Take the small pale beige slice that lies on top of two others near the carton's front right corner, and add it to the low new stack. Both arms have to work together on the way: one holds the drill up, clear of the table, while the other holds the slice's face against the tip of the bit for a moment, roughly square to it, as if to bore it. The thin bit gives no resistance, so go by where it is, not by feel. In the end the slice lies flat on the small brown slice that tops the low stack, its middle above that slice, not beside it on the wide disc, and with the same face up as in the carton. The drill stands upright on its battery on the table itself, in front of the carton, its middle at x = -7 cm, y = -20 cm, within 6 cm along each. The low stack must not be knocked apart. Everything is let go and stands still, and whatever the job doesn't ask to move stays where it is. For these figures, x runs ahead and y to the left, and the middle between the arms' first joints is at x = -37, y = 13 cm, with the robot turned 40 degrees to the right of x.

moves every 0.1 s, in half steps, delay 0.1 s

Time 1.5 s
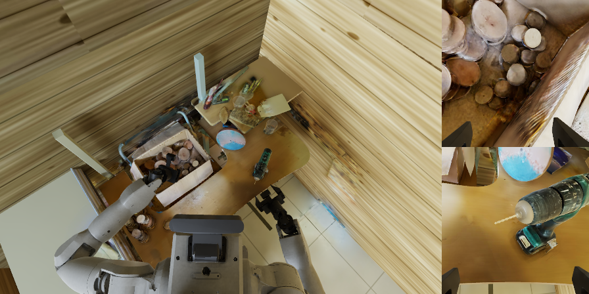C565 R554784325467554578578469554089e599774179 L443802358522586545595492469060e359767254

R507462514499480480500 L570534611473478494500e582518645
R504464512498478482500 L572542609473476494500e572494653
R507462514499480483500 L572546605472474496500e557466660
R506460516499478483500 L563558597469472499495e541428671
R503460514498476482500 L556568592466468501495e539404681
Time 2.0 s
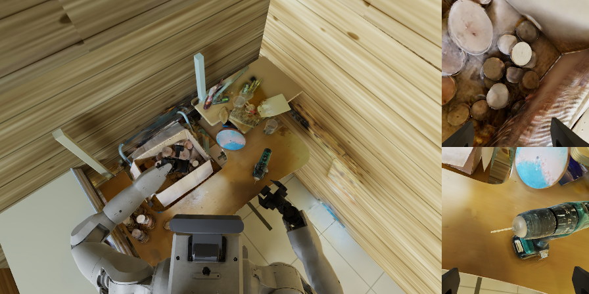C565 R554776327459561568559461570089e617765192 L455810370523591534597484479057e368767273

R507464514499480483500 L543568588466468504500e533390675
R508462517500480481500 L536582584461462508500e543382682
R505462515499476480500 L533598581457458510500e558380684
R505468515499480483500 L521590576459460511500e557392664
R508466520500480481500 L511590574460460514500e562398656
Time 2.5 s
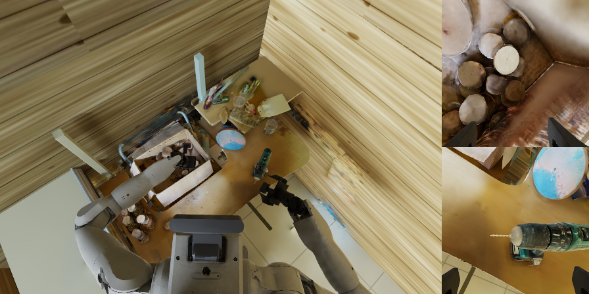C565 R554768329456569558539456581089e632753207 L463821374521596521598481490055e373759289

R506468520497472479500 L505586573461458515500e570406644
R507470526498468477500 L495566569471464515500e559418621
R511468534499468476500 L488542562480470513500e545430595
R510480533498472477500e549404582 L486520553488478511500e531446569
R508484527500480481500e534424561 L487502542496486507500e520462542
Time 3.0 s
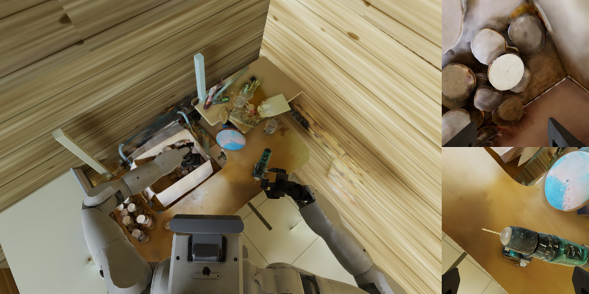C565 R554765333454577545513456589089e642738220 L464832379513599508599487507055e378752302

R510484525501482484500e527426554 L491486532503494502500
R507486522502486487500 L499484516
R506490520502488489500 L493496507
R506488520504490491500 L493500503
R509488523502490489500 L493500503
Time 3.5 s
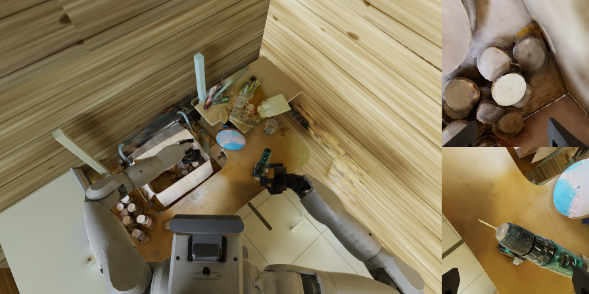C565 R555765336456582537496457590089e647725231 L464830383512599509599487509055e381748307

R509486523504490491500 L493500503
R508484524504490491500 L494500501
R508484527504488491500
R505486529504486491500
R503488531502484489500
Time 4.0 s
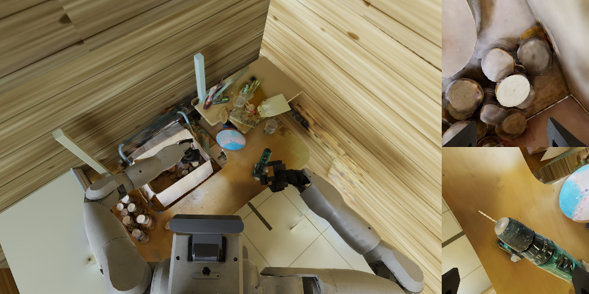C565 R556766339458586530483461590089e646727238 L463830383511599509599488509055e380748306

R502490533503484488500
R501488534503484488500
R502488537503480488500
R501486532504484491500
R502488537503482488500
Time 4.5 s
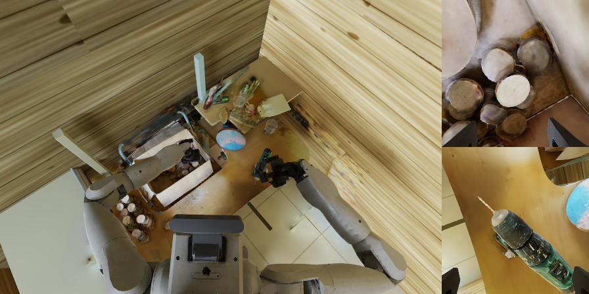C565 R557767344463591521464465587089e641736248 L463830383511599509599488509055e380748306

R505494539499474483500
R504496548499470480500
R501492553502468479500
R500490550502466479500
R500490550500468481500e477492571
